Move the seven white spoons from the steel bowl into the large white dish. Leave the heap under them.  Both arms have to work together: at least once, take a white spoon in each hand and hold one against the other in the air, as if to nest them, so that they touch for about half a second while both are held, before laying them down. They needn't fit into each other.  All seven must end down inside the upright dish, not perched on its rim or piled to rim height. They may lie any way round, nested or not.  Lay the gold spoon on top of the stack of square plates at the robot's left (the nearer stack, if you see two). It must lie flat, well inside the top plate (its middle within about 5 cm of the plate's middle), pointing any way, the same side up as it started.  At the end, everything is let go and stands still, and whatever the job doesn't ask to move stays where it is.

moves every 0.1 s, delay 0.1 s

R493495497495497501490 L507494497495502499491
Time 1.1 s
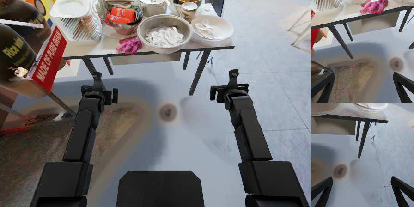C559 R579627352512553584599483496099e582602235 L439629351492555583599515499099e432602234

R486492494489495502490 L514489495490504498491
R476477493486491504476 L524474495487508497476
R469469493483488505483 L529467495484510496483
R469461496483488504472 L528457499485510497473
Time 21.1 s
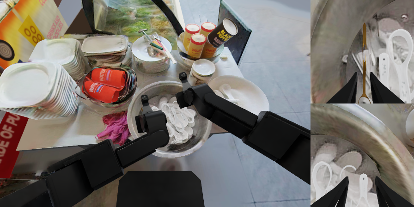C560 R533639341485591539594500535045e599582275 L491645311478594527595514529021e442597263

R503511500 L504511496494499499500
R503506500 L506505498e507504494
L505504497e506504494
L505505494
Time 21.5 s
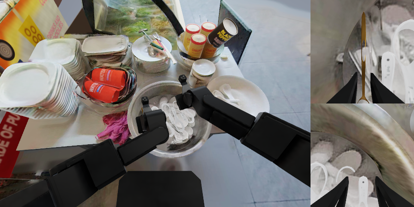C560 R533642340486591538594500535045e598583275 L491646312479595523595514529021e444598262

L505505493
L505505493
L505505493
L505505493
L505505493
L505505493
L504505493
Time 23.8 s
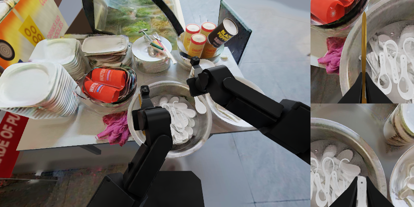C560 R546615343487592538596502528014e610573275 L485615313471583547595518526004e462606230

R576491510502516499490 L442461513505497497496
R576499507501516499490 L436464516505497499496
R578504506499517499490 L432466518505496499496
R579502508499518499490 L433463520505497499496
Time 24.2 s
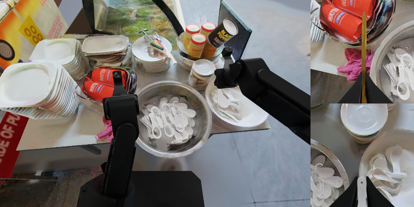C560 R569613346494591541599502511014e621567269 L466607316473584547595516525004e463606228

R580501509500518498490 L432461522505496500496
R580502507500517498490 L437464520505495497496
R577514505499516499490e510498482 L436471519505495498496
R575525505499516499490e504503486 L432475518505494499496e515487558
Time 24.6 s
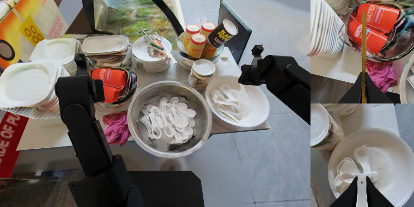C560 R600614351503591542599502488014e628563262 L438595324473583549595516526004e472604240

R548522500498512499490 L457485512503496500496
R522510496498506499490 L483492507503496498496
R503498499 L503497503
R500497500 L502498501
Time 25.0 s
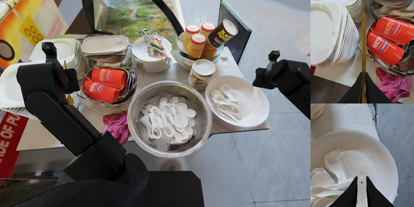C560 R613621351509592539597500477014e629563260 L426591327470582549594516531004e474602251

R500497500 L502498501
R500497500 L502498501
R500497500 L502498501
R500497500 L502498501
R500498499 L502498501
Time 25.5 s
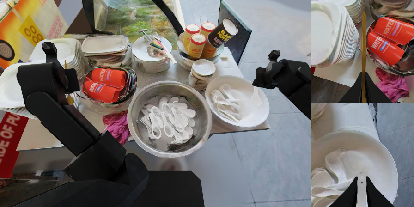C560 R613620351509592539597500477014e629563260 L426591327470582550594516530004e474602251

L502498501
L502498501
R502499500 L502498501
R502499500
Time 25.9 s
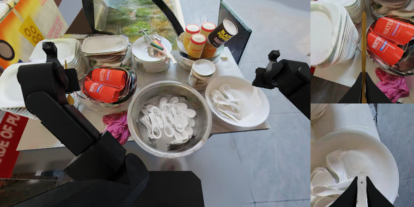C560 R612620351509591539597501477014e629564260 L426591327471581550594516530004e474602251

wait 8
R502510500 L490501503504501501497
R503520500 L481503505508502502496
R505528498 L465507503509502504496
R505534497497502500490 L452510502510502505497e447511474
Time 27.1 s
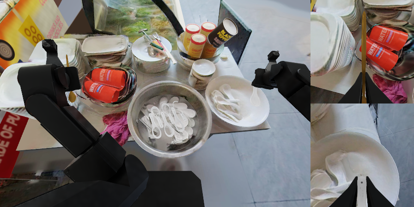C560 R613624352509590542598500478014e628565260 L425590331474574563596512526004e470603248

R504527498498502500490 L456508500507501505496e448508476
R503524498 L457508499498504506497
R503523498 L462503507496508504496
R502525498 L452500509496507505497
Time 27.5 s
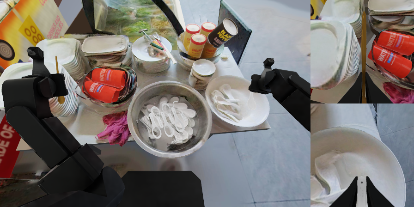C560 R614632353509590542597501477014e626568260 L414595332478571567598514517004e454604243

R502524497497502500490 L446495511496506504497
R502522496497502500490 L450494512494507504496
R501520498 L451494512493507504496e436481510
R500517498 L450494511492507503496e434477507
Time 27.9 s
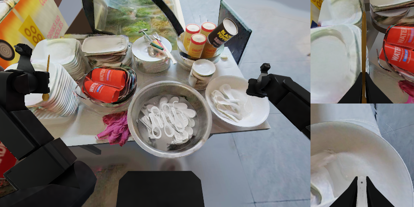C560 R616639353510591541597500476014e624570261 L399594336485574565599516504004e434600245

R500515498 L450496510491509505497
R499513499 L454495513492509504496
R499512499 L458498511489505503496
R499510499 L461500508488502503496e453468509
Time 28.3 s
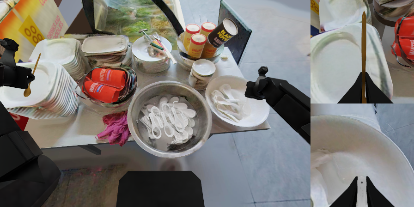C560 R616642352510591540597500475014e623571262 L386595339489581558597520490004e416593247

R498507500 L468499507490501502497e458469505
R497505500 L473499500492500504497
R497505500 L478497502493498503497
R497505500 L482498503492498503497
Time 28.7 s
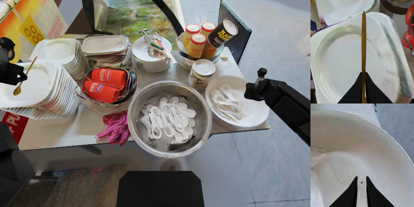C560 R616644352510591540597500475014e622571262 L378598341490588546597519485004e403583250

R497505500 L479496503493498503497e475477504
R498505500 L477494500494497504497e473476500
R498504500 L477495497493498505497
R497504500 L481498498494498503497
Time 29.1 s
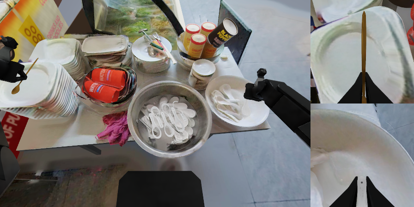C560 R616645352510591540597500475014e622572262 L374599341488592537597519484004e399578251

R497504500 L484497501495498503497
R497504500 L481494500494497504497e481479503
R497504500 L482492500496497503496e479478499
R497503501 L482489498498499504497
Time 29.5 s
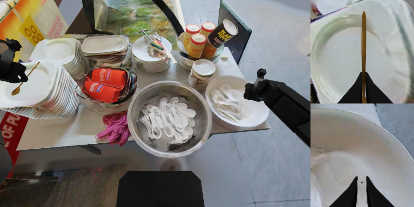C560 R616645352510591540597500475014e622572262 L373602342487595529597519483004e396575253

R497503501 L486489499501498503497
R497503500 L490490501
R497503500 L490490500
R497503500 L490491500
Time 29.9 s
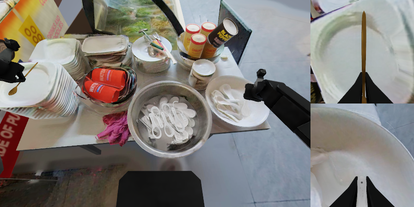C560 R616645352510591540597500475014e621572262 L371601341486594530597519484004e394573252

R497502501 L490491500
R497502501 L490491500
R497503500 L490490500
R498503500 L490490500
R497502501 L491491500
R497502501 L491491500
R498503500 L491491500
R498503500 L491491500
R497503500 L491491500
R497502500 L493492500
R497502500 L497496500
R497502501
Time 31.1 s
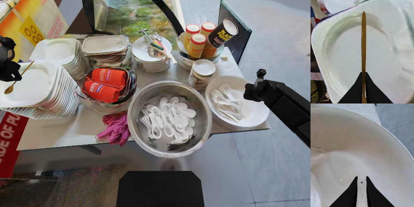C560 R616645352510591540597500475014e621572262 L369599341485594530597521485004e393572252

R497502501
R497502501500499500514
R497503500500500500510
R497502500499500500509
R497502500
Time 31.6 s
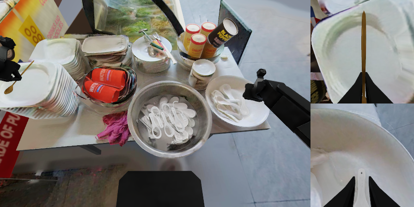C560 R616645352510591540597500475023e621572262 L369599341484594530597521485004e393572252

R497502501
R497502501
R497489500502499500500 L494506501
R497476500504499499500 L489511503
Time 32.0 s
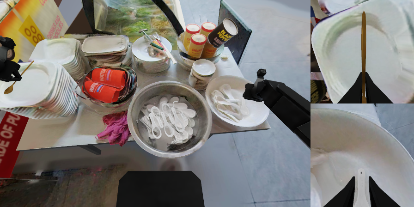C560 R617645352511591540597500474023e623571261 L369599342484594531596522485004e392572252

R493453500507498498500 L487514501
R499435502510499497500 L488513501e489487500
R481433497512494498500 L492512501e490487499
R461442491510490498500 L492511499
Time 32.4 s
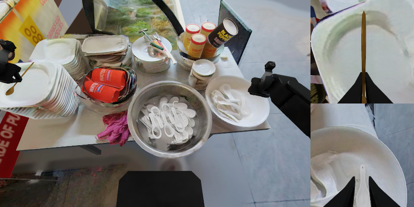C560 R615625351513586550597500474023e627568256 L365604343484594531596522485004e391570252

R438470480505486500507 L496510500
R428487478503484501507e493513490 L498510501
R424500473500483501508e488519493 L499507501
R421506471499484502500 L500506501
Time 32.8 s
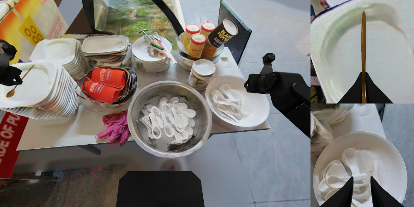C560 R594616343506583556600499491030e628569251 L363607342484594531597521486004e389568252

R423503473500484501506 L501505501
R426502473500484501500 L502507500e496495500
R426503472499484502506 L502508500e496494499
R426504471499484502505 L502508498
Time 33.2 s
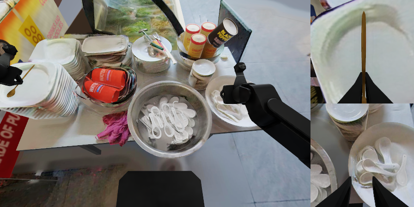C560 R567617333495583556599499511037e622576252 L363608343483593532596522485004e389567252

R427505472498485501507 L501509497
R428507471497485501505 L501509497
R436521476493486500505e466524509 L501509497
R448533482490489498500e465522510 L501508497
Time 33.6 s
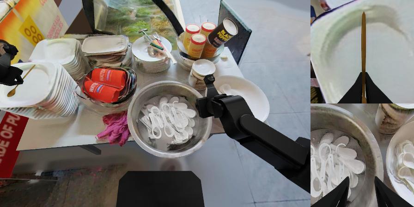C560 R541620322484585550595500531044e612583255 L363608343483593532596523485004e388566252

R472538491489495497500 L501509497
R491540495489498495500 L501509497
R502522502494500496500 L501509497
R502509504498500497500 L501509497e497496499
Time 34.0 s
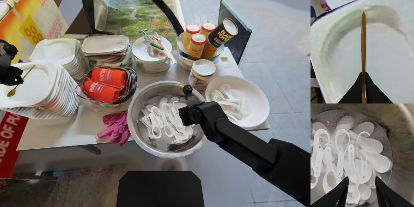C560 R533632319484590540594501535045e604588257 L363608344483593532596523485004e388566252

R499501502 L502509497e497496499
R498500502 L501509496
R498499502 L502508497
R498499502 L501508497
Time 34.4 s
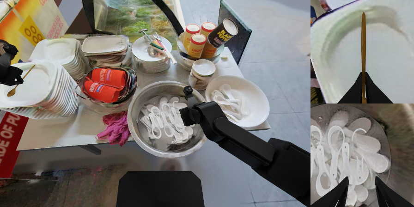C560 R535633319486591539594500534045e604588258 L363608344483593532596523485004e387565252

R498499502 L502508497
R498499502 L502508497
R498499502 L502508497
R498499502 L501508497
L502508497
L501508497
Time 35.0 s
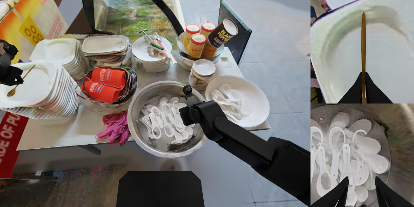C560 R534633320486591539594500535045e604588258 L363608344483593532596523485004e387565252

L502508497
L501508497
L502508497
L502509496
L502509496
R500510498 L501508497
R500519497500501500500 L502507498
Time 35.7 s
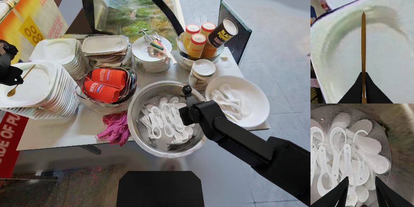C560 R534633320485591540594500535045e604588258 L363608344483593532596523485004e387565252

R501523494 L502508497
R501524491497501500500 L502508497
R501517492 L502508497
R502512494 L502508497
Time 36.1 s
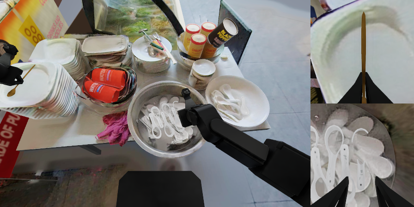C560 R534639320486591540594500534045e603589257 L363608344483593532596523485004e387565252

R501507495 L502508497
R501506494 L502507498
R500505494 L501507498
R500505494 L501507498
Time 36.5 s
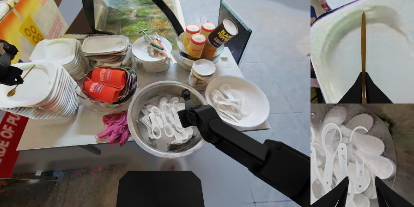C560 R534640320486591540594499534045e602589257 L363608344483593532596523485004e387565252

R500505494 L501507498
R501505494 L501507497
R501505494 L502507498
R501504496 L501507498
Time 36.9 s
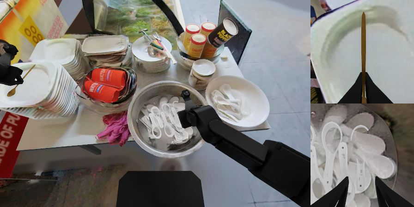C560 R534640320486591540594500534045e602590257 L363608344483593532596522485004e387565252

R501502498 L501506498
R501502498 L501507497
R501502498 L501506498
R501502498 L501507497
R501502498 L502507497
R501502498 L501506498
R501502499 L502507498
L501507497
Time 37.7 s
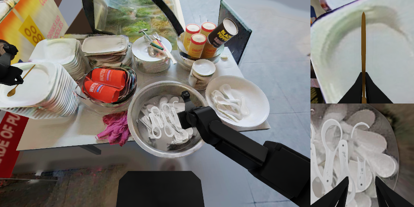C560 R534641319486591539594500534045e602590256 L363608344483593532596522485004e387565252

L501507497
L502507497
L502507498
R500500500500500500460 L502507498499501499514
R500500500500500500460 L501506497499500499513
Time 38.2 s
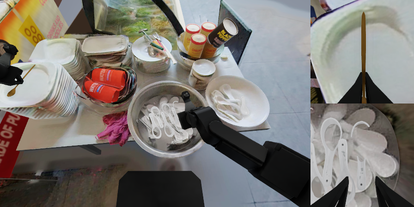C560 R534641319486591539594500534032e602590256 L363608344483593532596522485005e387565252

R500500500500500500468 L501507497498500499511
R500500500500500500486 L504507498
R500500500500500500486 L504507498
R500500500500500500486 L504507498
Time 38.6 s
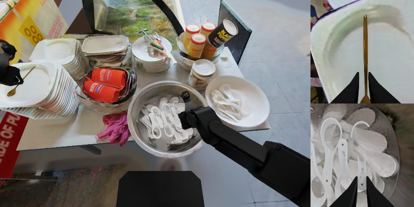C560 R534641319486591539594500534014e602590256 L362607344483593532596523486015e387564252

R507490502 L504494498
R513480505501500501490 L504482498
R512456506507500502490 L507461500
R512435509512501503490 L511443503504502500500
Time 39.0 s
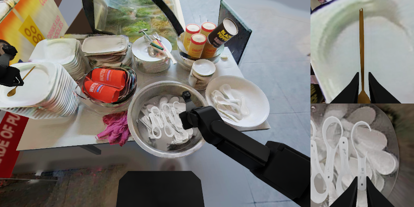C560 R536637318486591538594501533014e605588256 L365606340486596524597518484016e386564252

R518428513514503504490 L526448502506504499507e490490490
R529432518514507504490 L540463498506504498507e491493486
R553454527510513501490 L551482492503508500510
R564474529507516500490 L560498489502509497507
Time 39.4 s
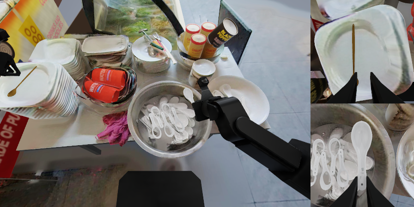C560 R547615323486584552597501525014e614583253 L377592339491595529597515482024e384562249

R570489530504519500490e520488485 L564500492502508495510e500505490
R574497528501520499490e516491485 L569500492502509494507e498500493
R573504524499520499490 L564499489502510497510
R575502525500520497490 L558495489503508497506
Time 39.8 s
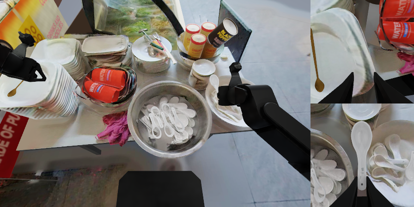C560 R572613334497583555600503501014e620579250 L400594336501596529596507475036e385564246

R572512525499519498490 L560497491503507495508e502502501
R567523524497518499490 L567503490501508495505e505505506
R549542517493513499490 L562507489500507497505
R531554513491508501490 L561507492501506497500
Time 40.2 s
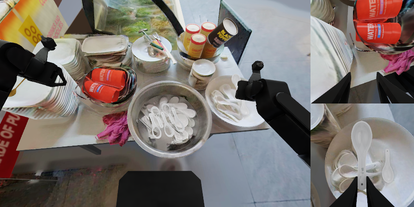C560 R593621340509585552598501481014e622577249 L417595333506596528596502471043e386565247

R513554506490505502490 L561510494501505497500e513510517
R505546503491503502490 L557510495500504499500e511505521
R504528504496501500490e487509507 L553507497500504501500
R503519505e489508505 L556504501502504499500
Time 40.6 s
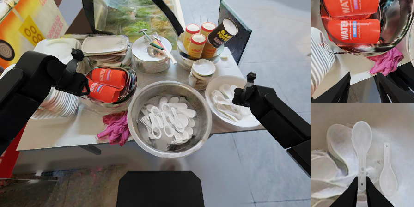C560 R598642342509591540597500476014e617581252 L437604329506597523595501469045e391569253

R501513504500501500490 L551504500502504498500
R503509502 L540502499501503498500e511500522
R504503503 L522494503502502499500e503495516
R502501503 L511490504503502500500
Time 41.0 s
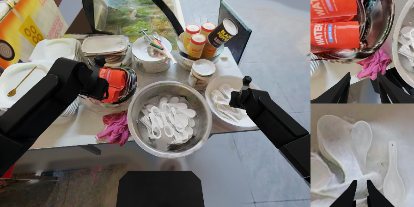C560 R598646342510591540597500476014e615582253 L451608328507597521594500467045e395572259

R502500502 L505490503503501499500
R502500502 L505490503504501499500
R503500502 L505490504504501498500
R503500502 L505490503503501499500
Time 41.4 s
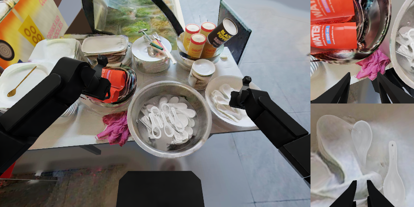C559 R595646335510591540597500476014e611582245 L448607322508597522594500467045e391570254

R503500502 L504491503
R502500502 L504491503503501499500
R503500502 L504491504504501498500
R502499502 L504490504504501498500
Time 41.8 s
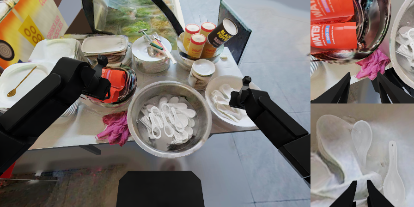C559 R595646335510591540597500476014e611582245 L448607322508597522594500467045e391570254

R502500502 L504491503
R502499502 L504492502
R502499502 L504492502
R502499502 L504492502
R502499502 L504492502
R502499502 L504492502
R502499502 L503493502
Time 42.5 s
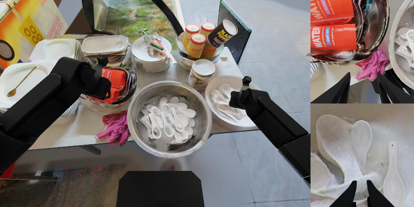C559 R595646335510591540597500475014e611582245 L449606322508597523594500466045e391570254

R501499502 L501495501
L501496502
L501496502
L501496502
L501496502
L501496502
L501497501
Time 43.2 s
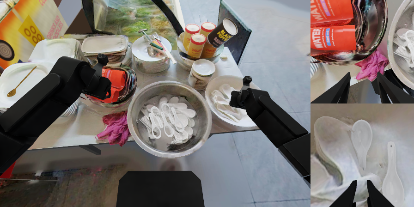C559 R595646335510591540597500475014e611582245 L449606322509597523594500466045e391570254

L501497501
L501498501
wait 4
R500499500500500500514
R500499500500500500510
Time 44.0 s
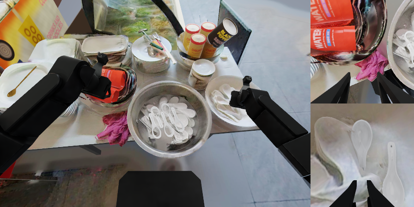C559 R595646335510591540597500475015e611582246 L449605322509597524594500466045e391570254

R500499500500500500509
R499499501
R500499501
R500500500
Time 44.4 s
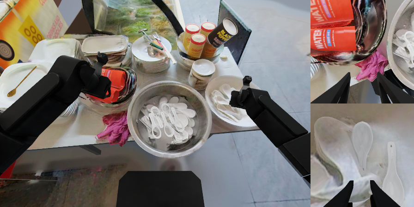C559 R595646336510591540597500475023e611582246 L449605322509597524594500466045e391570254

R500488499502500500500
R500476499504500499500
R498455500508498498500
R500443498510498497500
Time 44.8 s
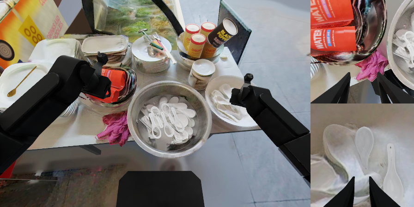C559 R593638336510590543596502473023e612581245 L449605322509597524594500466045e391570254

R489440496510495497500
R473442495510492497500
R448463491507487499506
R434483486503484500506
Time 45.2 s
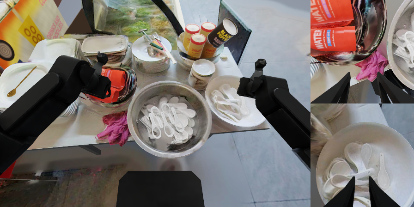C559 R587616336511583555598501480025e615579243 L449605322509597524594500466045e391570254

R430499484500483500508e481516503
R426503485500483501505e475519506
R425504484499484502507
R429505483499483500505
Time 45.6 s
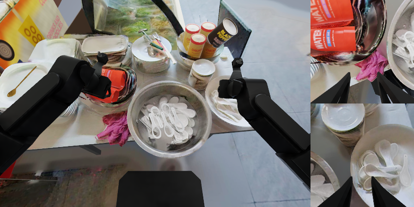C559 R561617331500583555600500500033e608584246 L449605322509597524594500466045e392570254

R431502487500484501507
R430499489501484501505
R430503488500484500506
R432508487498484500500
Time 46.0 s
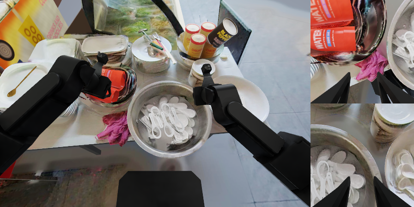C559 R535617327489583554598500520041e597588251 L449605322509597524594500466045e392570254

R445524489493487498505
R459539491488491496500
R481542494488495495500
R494537496490498495500
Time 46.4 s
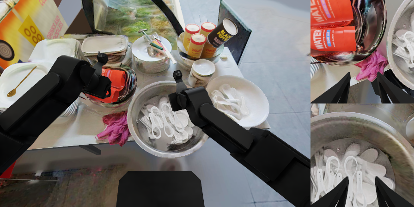C559 R517627324483589543594502534045e587591257 L449605322509597524594500466045e392570254

R502521497495500497500
R502510498497500498500
R498503497
R497501497
